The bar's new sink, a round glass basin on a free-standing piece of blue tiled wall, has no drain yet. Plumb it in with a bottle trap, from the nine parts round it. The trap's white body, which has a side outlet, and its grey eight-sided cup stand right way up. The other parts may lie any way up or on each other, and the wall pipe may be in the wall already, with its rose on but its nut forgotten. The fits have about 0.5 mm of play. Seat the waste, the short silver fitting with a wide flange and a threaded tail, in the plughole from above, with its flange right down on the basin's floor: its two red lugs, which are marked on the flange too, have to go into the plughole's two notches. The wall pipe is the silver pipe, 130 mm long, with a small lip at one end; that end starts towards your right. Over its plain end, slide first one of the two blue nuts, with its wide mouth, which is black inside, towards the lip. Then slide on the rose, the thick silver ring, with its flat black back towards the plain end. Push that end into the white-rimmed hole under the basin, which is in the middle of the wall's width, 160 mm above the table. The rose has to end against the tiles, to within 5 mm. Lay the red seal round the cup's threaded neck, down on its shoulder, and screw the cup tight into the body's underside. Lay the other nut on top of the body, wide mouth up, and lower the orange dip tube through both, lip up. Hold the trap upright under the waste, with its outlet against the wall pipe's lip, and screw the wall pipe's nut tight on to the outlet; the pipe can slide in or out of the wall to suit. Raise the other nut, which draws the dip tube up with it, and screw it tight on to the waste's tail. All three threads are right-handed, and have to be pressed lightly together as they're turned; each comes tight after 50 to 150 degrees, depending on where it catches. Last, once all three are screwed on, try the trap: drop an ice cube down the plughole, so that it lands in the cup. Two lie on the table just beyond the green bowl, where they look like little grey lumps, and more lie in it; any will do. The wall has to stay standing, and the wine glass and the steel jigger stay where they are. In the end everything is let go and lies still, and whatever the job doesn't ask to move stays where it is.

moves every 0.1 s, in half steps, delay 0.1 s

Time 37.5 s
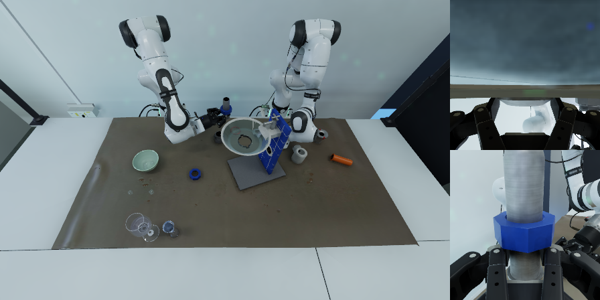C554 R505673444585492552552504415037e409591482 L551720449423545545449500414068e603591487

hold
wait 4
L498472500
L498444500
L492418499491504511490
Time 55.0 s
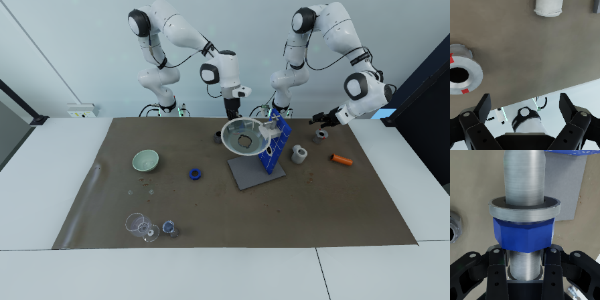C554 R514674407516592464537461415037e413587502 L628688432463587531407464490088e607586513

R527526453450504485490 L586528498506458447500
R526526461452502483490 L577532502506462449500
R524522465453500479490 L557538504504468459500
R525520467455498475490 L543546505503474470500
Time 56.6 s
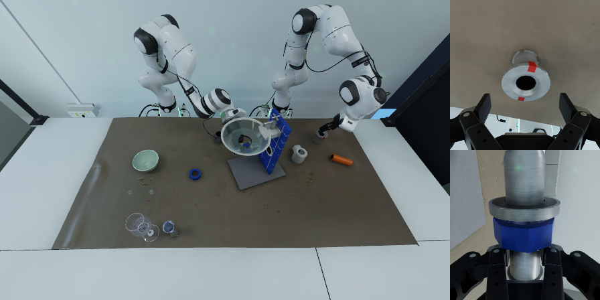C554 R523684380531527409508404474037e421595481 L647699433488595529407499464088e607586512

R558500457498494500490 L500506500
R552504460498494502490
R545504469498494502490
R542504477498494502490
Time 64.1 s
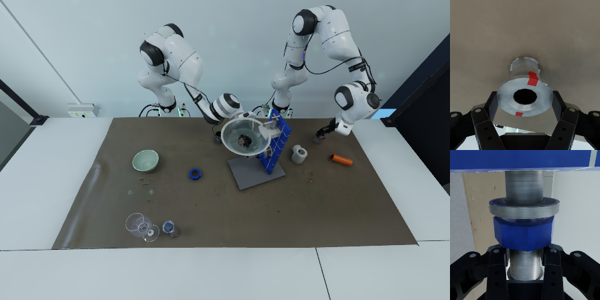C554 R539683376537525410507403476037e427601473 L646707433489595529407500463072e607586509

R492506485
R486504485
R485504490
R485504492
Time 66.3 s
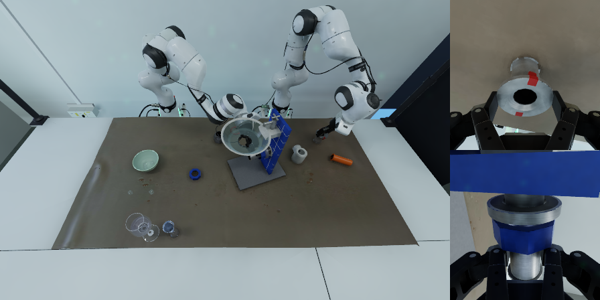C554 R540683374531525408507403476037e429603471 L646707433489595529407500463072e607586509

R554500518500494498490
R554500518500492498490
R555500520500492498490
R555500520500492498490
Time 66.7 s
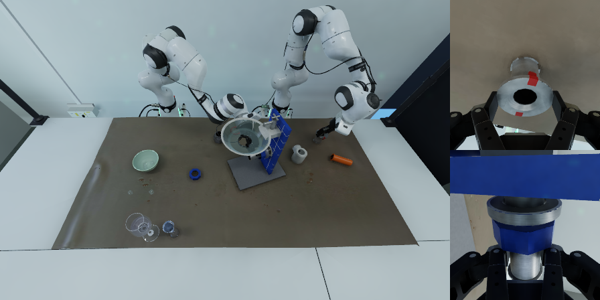C554 R540683374530525408507403476037e429603471 L646707433489595529407500463072e607586509

R555500520500492498490
R555500520500492498490
R555500520500492498490
R548500517500492498490
R544500515500492498490
R538498514500492498490
R532498513500492498490
R527498511500492498490
R521498510500492498490
R517498508500492498490
R511498507500492498490
R505496506500492498490
R500496504500492498490
R500496504500492498490
R500496504500492498490
R500496504500492498490
R500496504500492498490
R500496504500492498490
R500496504500494498490
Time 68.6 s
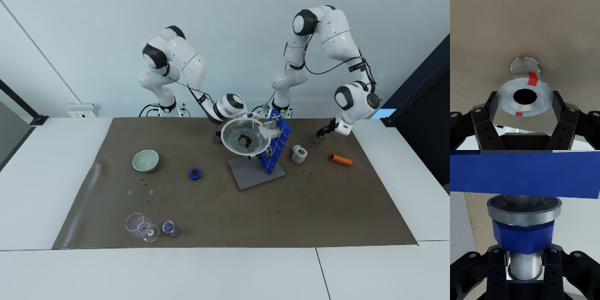C554 R540683374531526408508403475037e429603471 L646707433489595529407500463072e607586509

R500496504
R500496504
R500496504
R500496504
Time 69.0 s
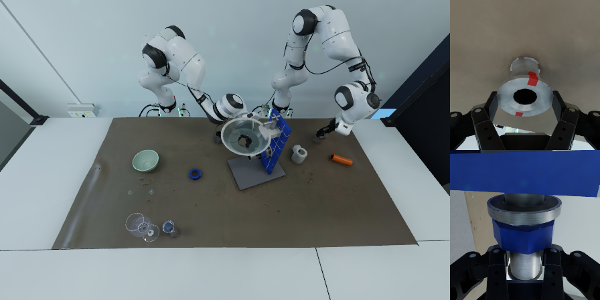C554 R540683374532526409508403475037e429603471 L646707433489595529407500463072e607586509

R505498506
R509498507
R515498508
R519498512
R524498513
R530498515
R534498516
R540498518
R544498519
R549498523
R555498524
R559498526
R559498526
R559498526
R559498526
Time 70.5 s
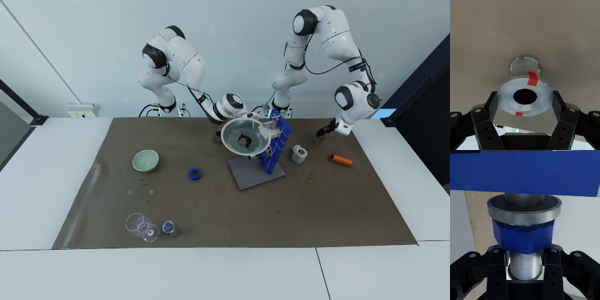C554 R540683374531526409508403475037e429603471 L646707433489595529407500463072e607586509

R559498526
R559498526
R559498526
R559498526
R559498526
R555496524
R549496523
R545496521
R538496520
R534496518
R528496517
R524496515
R518496514
R513496513
R507496511
R503496510
R497496508
R497496508
R497496508
R497496508
R497496508
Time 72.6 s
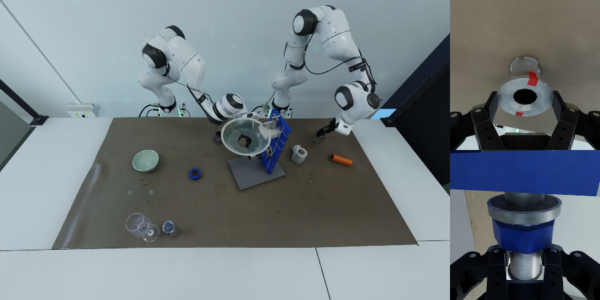C554 R540683374532526409508403475037e429603471 L646707433489595529407500463072e607586509

R497496508
R497496508
R497496508
R499494506
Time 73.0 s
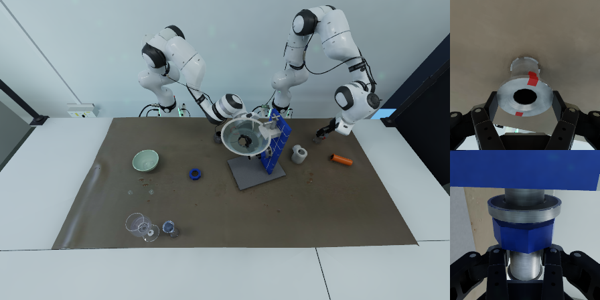C554 R540683375533526409507403475037e428603472 L646707433489595529407500463072e607586509

R499494506
R500496504
R502496502
hold
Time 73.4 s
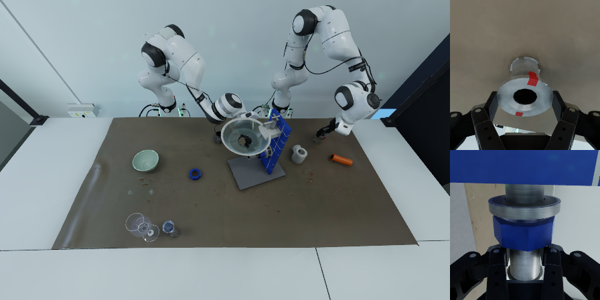C554 R539683376533526409508403475037e428602472 L646707433489595529407500463072e607586509

R504498500
R504498500
R508498501
R512498503
R519498504
R523498506
R527498507
R531498509
R533498506
R537498508
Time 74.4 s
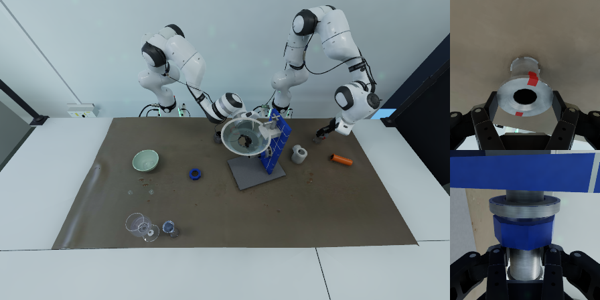C554 R540683376534525409508403476037e428602473 L646707433489595529407500463072e607586509

R541498510
R545498511
R552498512
R556498514
R560498515
R564500517
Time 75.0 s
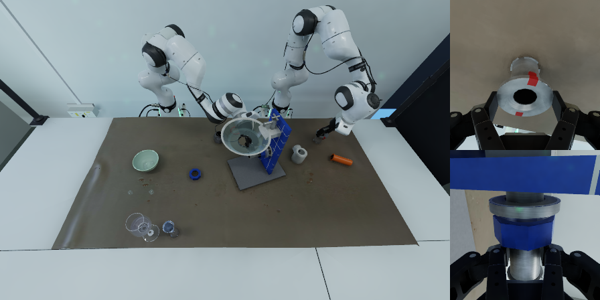C554 R540683376533525409508403476037e429602473 L646707433489595529407500463072e607586509

R564500517
R564498517
R564500517
R564498517
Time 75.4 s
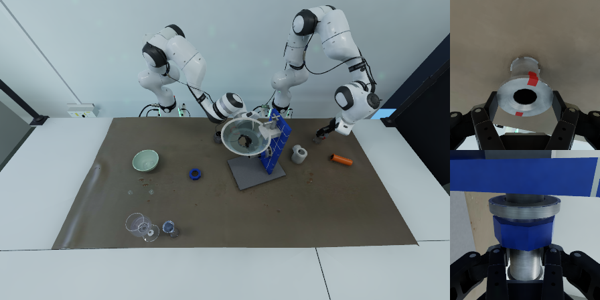C554 R540683376532524409507403477037e429602473 L646707433489595529407500463072e607586509

R564498517
R564498517
R564500517
R564500517
R560500515
R554500514
R549500511
R545500509
R539500508
R535500504
R528500503
R524500501
R518500500502498500490
R514500496
R508500495
R503500494500498498490
R503500494
R503500494
R503500494
R503500494
R503500494
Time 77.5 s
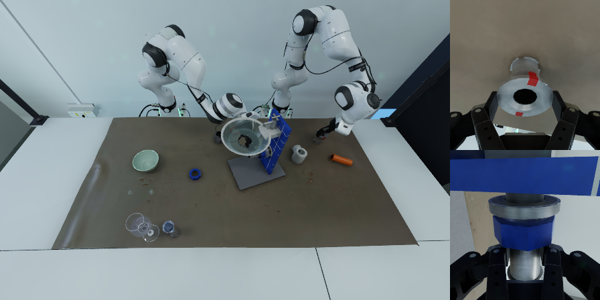C554 R540683376533524409507403477037e429602472 L646707433489595529407500463072e607586509

R501500494
R501500494
R501500494
R508500497
R512500499
R518500500
R522500502
R527500503
R533500506
R537500508
R541500510
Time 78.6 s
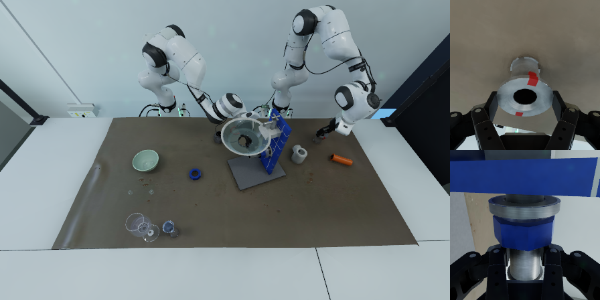C554 R540683376534524409507403477037e429602472 L646707433489595529407500463072e607586509

R543500509
R545500511
R545500511
R545500511
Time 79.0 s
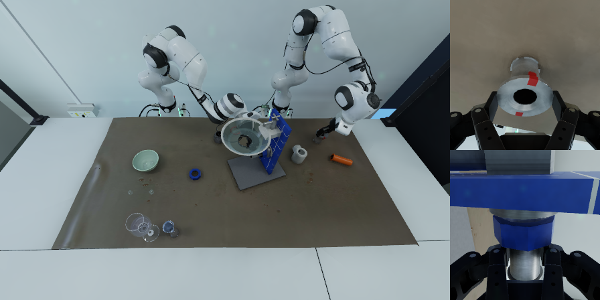C554 R542683377534524409506403477037e430603472 L646707433489595529407500463072e607586509

R546500513
R546500513
R539500510
R537500510
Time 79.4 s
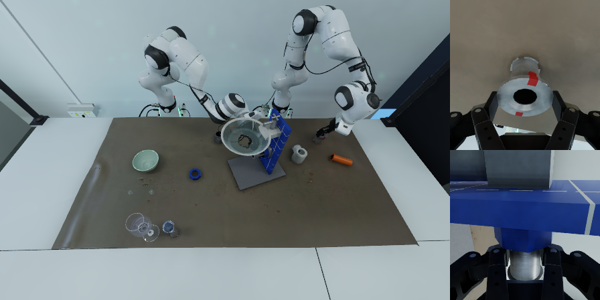C554 R544683377535523409506403477037e431604472 L646707433489595529407500463072e607586509

R537500510
R537500510
R537500510
R537500510
R537500510
R537500510
R531500507
R527502503
R522502502
R518502498
R512504497500502502490
R509504493
R509504493498502502521
R509504493498502502521
R509504493498502502521
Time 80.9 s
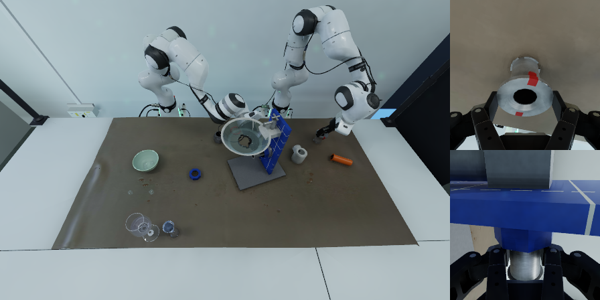C554 R544683377535523409506403478040e431604472 L646707433489595529407500463072e607586509

R509506495500502502514
R508514501
R506516501
R506516501
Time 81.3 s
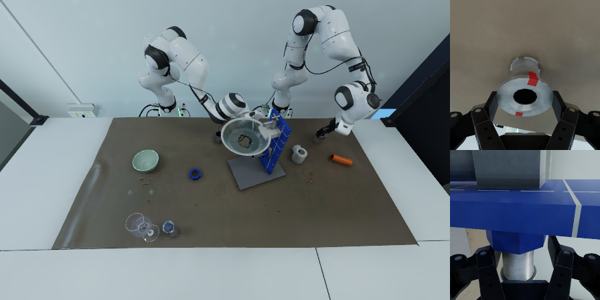C554 R545682376534522409505403478057e431604471 L646707433489595529407500463072e607586509

R506514501
R506510501
R506506503
R504504504
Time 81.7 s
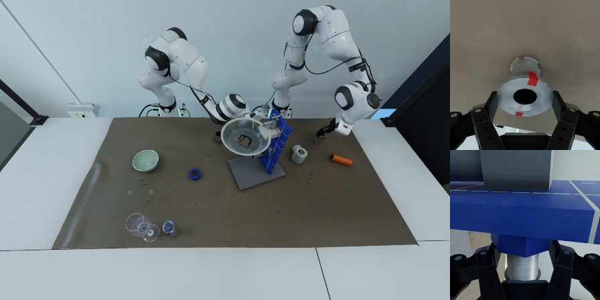C554 R545683376534522409507403479058e431605471 L646707433489595529407500463072e607586509

R505504506
R505504506
R505504506
R505504506
R505504506
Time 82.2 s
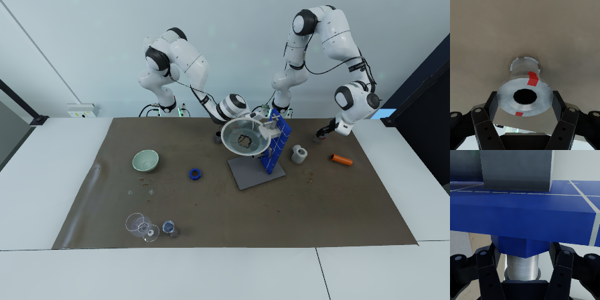C554 R545683376533523408507403478058e431605471 L646707433489595529407500463072e607586509

R505504506
R505504506
R505504506
R487502532 L498470500
R468498558 L498442500
R452496580 L480412500496512502490
R435494602 L462388498492522503490
R421500605515498506530 L431372498486536504490
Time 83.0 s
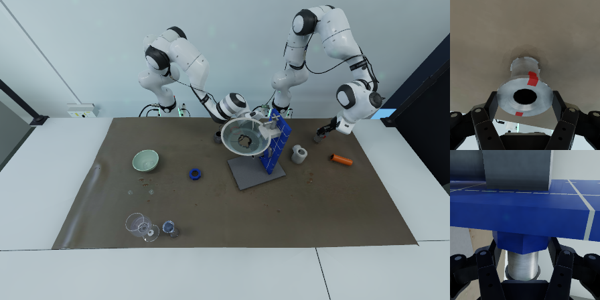C554 R544682378532522408507402479058e431603472 L646702433488594531406500465072e607586511

R412504600526500513530 L405368500482546504490
R404508579536502520528 L390368502479554506490
R398496545539506526515 L384370505479556506490
R396492526541506528500 L386374509479556508490
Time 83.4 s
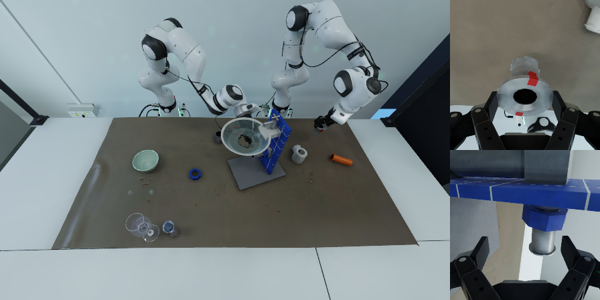C554 R539686392531538413513408464086e427597480 L634686432492596528401496488072e602586521

R398492519541508528500 L388378508479556508490
R399496519541506528500 L392380508479558508490
R402500523541506528500 L392380506479558508490
R400502525541506528500 L392380506481558506490
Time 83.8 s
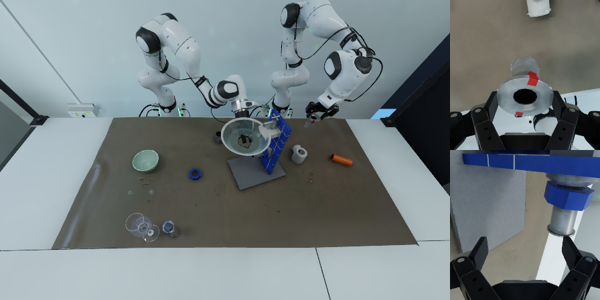C554 R530687396521563425525422442087e422593485 L618670432495598522402492517072e599587534

R396502528541506528500 L392378506482558504490
R391502530541504526500 L392378506484558504490
R385504531541504524500 L392378504484558502490
R379510536542504519500 L392380504484560502490
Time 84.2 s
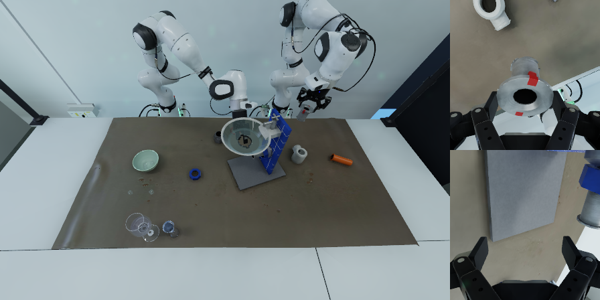C554 R522690400512582445534444424087e419591487 L602655431499599516411492546072e600589540

R378518540544504515500 L394380506486560502490
R382522541540500502500 L394378506486560502490
R386526543539500492500 L394378506486558502490
R388526539534498482500 L394378504486558502490
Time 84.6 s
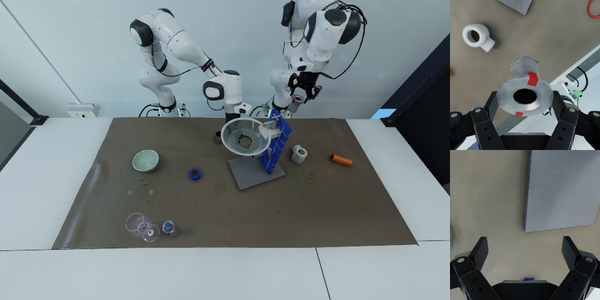C554 R512695407510595470538469413087e416590491 L586640431503600509430496571072e601589541

R391524536531498474500 L394380502488560501490
R393522532527500471500 L393380498490560501490
R392522528527500471500 L393382494494560499490
R396520528525502469500 L390382490496560496490
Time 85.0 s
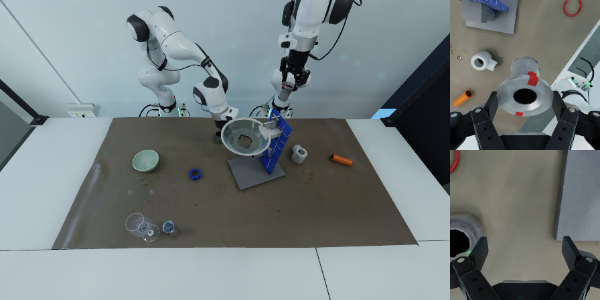C554 R504701413526596494540484410087e413588495 L570624432505600501454502589072e602589540

R400518527527502469500 L392382486495560492490
R407514528526502465500 L393384482493558491490
R415510530526502463500 L399386477493558489490
R420508527526502461500 L411410458493558489490
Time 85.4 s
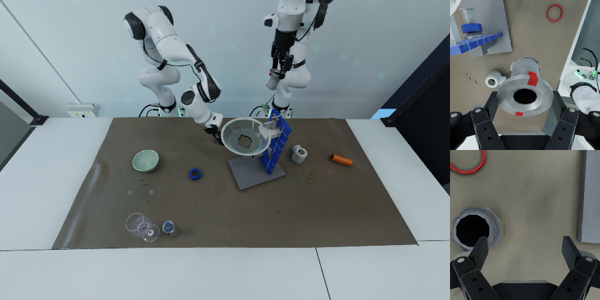C554 R496705417545589511540491409087e411587496 L554609432507600497483505598072e600587530

R423508529526502461500 L419434437492558487490
R426508526526502459500 L433472405494558487490
R432512526528502459500 L441502384496558484490
R438516523528502459500 L446522371496558484490
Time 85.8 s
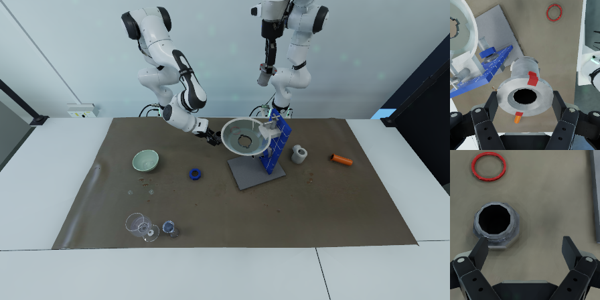C554 R490706421563574524541494409087e408588493 L542602424511599491513507599072e596586516

R442520521528502459500 L444530361494558485490
R448524518528502461500 L442532361492558487490
R454524517528502463500 L441528364492558487490
R470522515523504471500 L441526366491558487490
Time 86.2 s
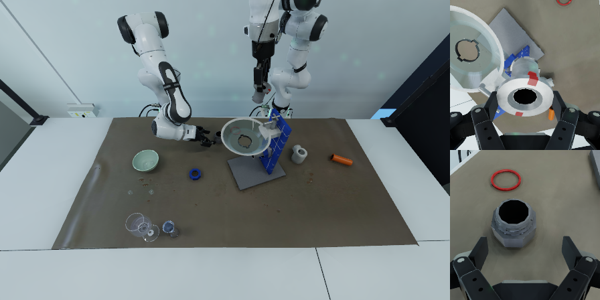C554 R484709425576555535543497410087e406590485 L535611405516598488542504591072e591588500

R485520514518504478500 L441522366491560487490
R501518512511506489500 L441522368491558487490
R509514513508506495500 L444520371491556487490
R507508511504506500500 L450520391491546491490
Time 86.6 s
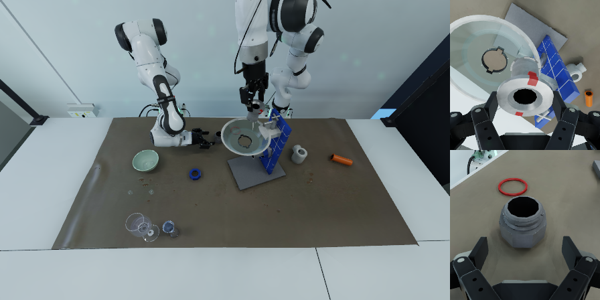C554 R484713428582542539543499410087e405593477 L528619386519597482567501574072e585594486

R505506509 L456520410491536493490
R499504506 L469518437491524495490
R492506501502506504500 L479516456490518497490
R486506500502506504500 L487510473490512497490
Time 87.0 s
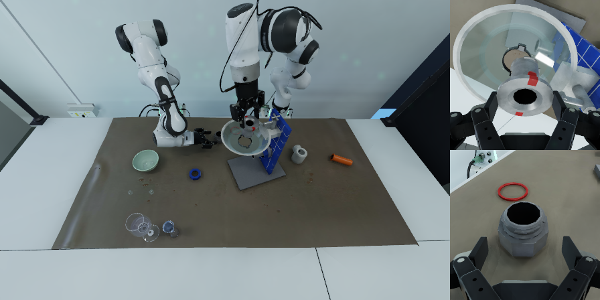C554 R487713429583540540544499410087e406594476 L522628374518596480579498561072e580600476

R484508498500506504500 L494508485490508497490
R484506498500506504500 L501502492490504497490
R484506498502506504500 L505498493490502497490
R486506500502506504500 L510488497490502497490
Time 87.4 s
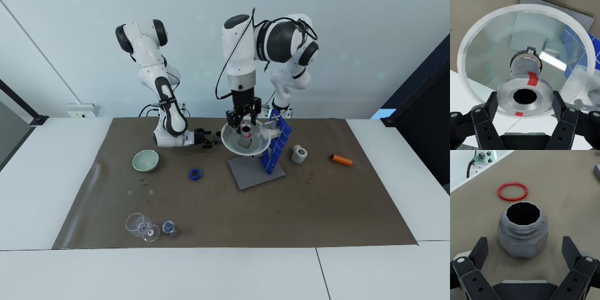C554 R487713429583540539543499410087e406594476 L520633371517596479581498558072e580601475

R486504502502504504500 L512480499490500497490
R486502502 L512474501490500497490
R490498503 L512472503490500497490
R494496503 L512472501490500499490
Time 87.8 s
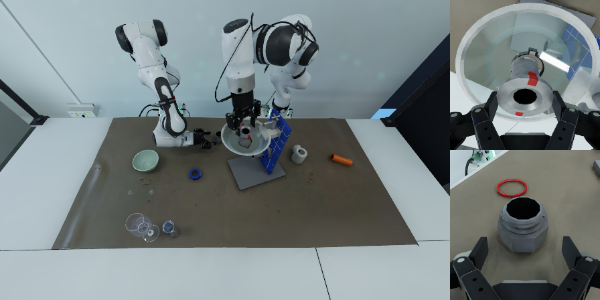C554 R486714429583541538542500409087e406594476 L520634371517596479581498558072e580600475

R496494502 L512472503490500499490
R498494502 L512474503492500497490
R498494502 L511482505494500497490
R498494502 L504492504
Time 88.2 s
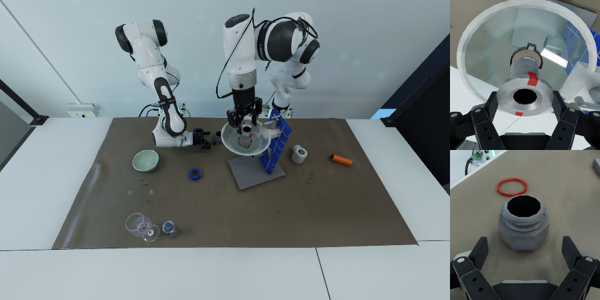C554 R485714429583541538542501409087e406594476 L521631371518595475581500558072e581599477

R498494502
R498494502 L498506496
R498494502 L497506494
R498496504 L497504494
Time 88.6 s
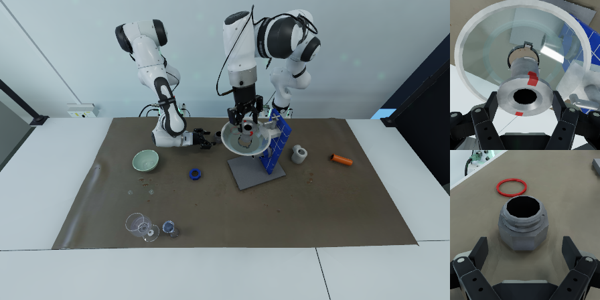C554 R485714429583541538541501409087e406593476 L521630372519595474582500558072e582598479

R498498504 L497500494
L496500496
L496500496
L496500496
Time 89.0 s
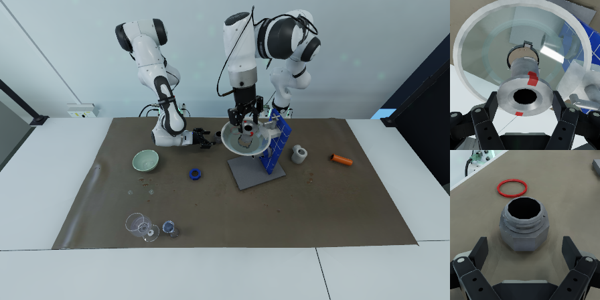C554 R485714429583542538541501409087e405593477 L522631372519595474582500558072e582598479

L496500496
L496500496
L496500496
L496500496
L496500496
L496500498
L496500498
hold
L496500502
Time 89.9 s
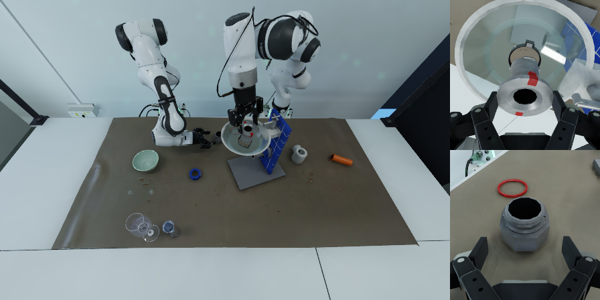C554 R485714429583542538541501409087e405593477 L521631371518595474582500558072e581598478

L498500504
L500500504
L500500504
R515510506500502500500 L502500504
R530516513 L502500504
R538522516 L502500504
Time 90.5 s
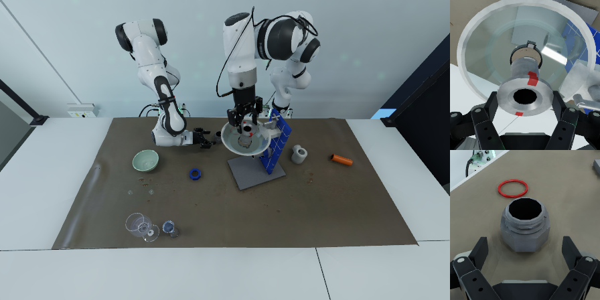C554 R486713430583541538542501409087e406593477 L521631371518595474582500558072e581599478

R535522508 L502500504
R535524504500508500500 L502500504
R534524500500510500500 L502500504
R536526498500510500500 L504498502
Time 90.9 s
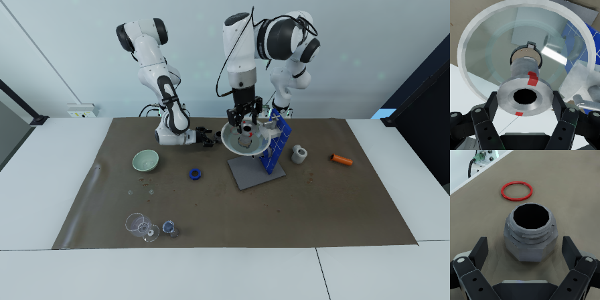C554 R489714433582542539543501410087e406593477 L521631371518595474582500558072e581599478

R536526500500510500500
R536526500500508498500
R534526500500508498500
R532526498500508498500
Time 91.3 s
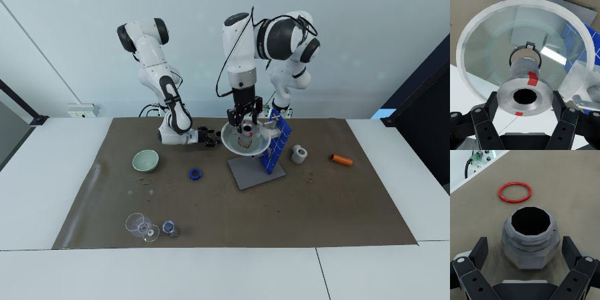C554 R491716434582542538542502409087e407593477 L521631371518595474581500558072e581599478

R528526497498508498500
R524522495498508498500
R519520494498506498500
R517518492498506498500
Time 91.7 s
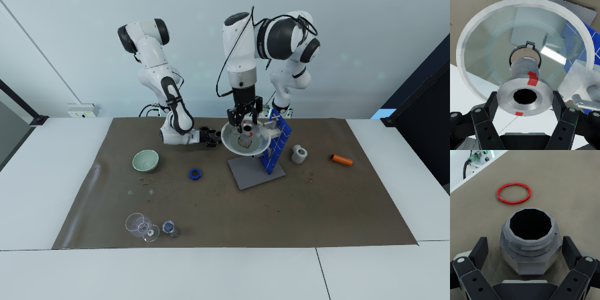C554 R493717435582542538541503409087e408594477 L521631371518595474581500558072e581599478

R517518492496506498500
R517518492496506498500
R515516494
R510512497
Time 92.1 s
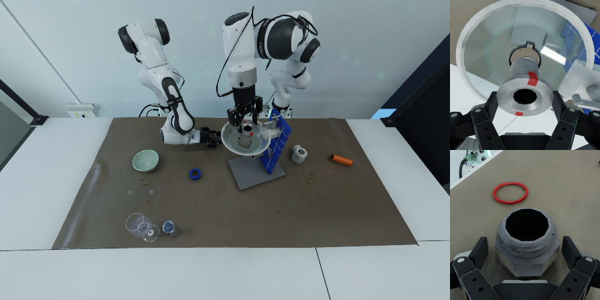C554 R495718434583542536539502408087e408594476 L521631371518595474581500558072e581599478

R504506496
R499502494
R497498492
R499496494
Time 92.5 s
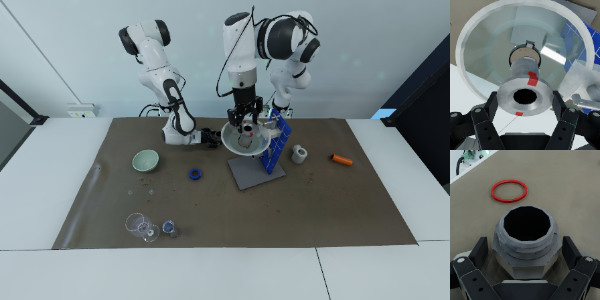C554 R495719434583542535538501408087e409595475 L521631371518595474581500558072e581599478

R502496496
R504494498
R504494500
R502496500
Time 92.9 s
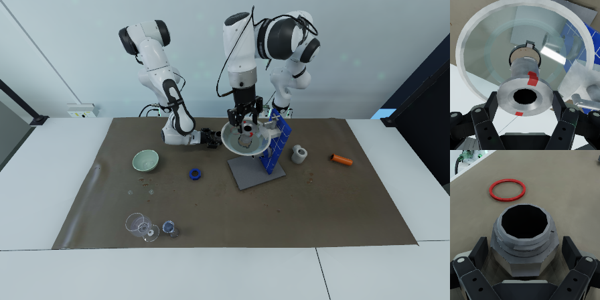C554 R495719434584542535538500408087e409595475 L521631371518595474581500558072e581599478

hold
hold
hold
R498498502502500500460
R498498502502500500460
